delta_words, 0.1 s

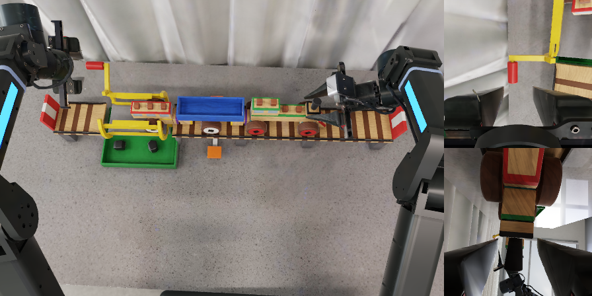R 196 678 336, -87 49 4, 0 8 -100, 46. L -324 629 412, 4 87 49, -2 49 -87, 39. Camera 845, -1 94 33, 100 1 0

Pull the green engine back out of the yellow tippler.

R left 13 up 40 away 1 tipaway 6 tipleft 4 open 1 L left 1 up 7 near 7 tipaway 0 open 1
